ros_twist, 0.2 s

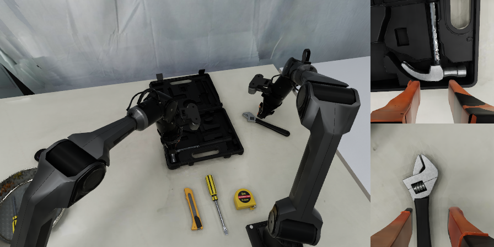R 415 -435 55, 15 11 -98, 69 -72 2, 37. L 338 -72 79, 2 -7 -100, -100 3 -3, 32. Camera -92 -15 717, 60 -15 -78, -21 -98 2

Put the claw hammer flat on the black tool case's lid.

right_twist: {linear: {x: 0.110, y: 0.016, z: 0.057}, angular: {x: -0.12, y: -0.22, z: -0.39}}
right_gripper: {position: 0.048}
left_twist: {linear: {x: -0.003, y: -0.006, z: -0.023}, angular: {x: 0.03, y: 0.02, z: -0.08}}
left_gripper: {position: 0.031}
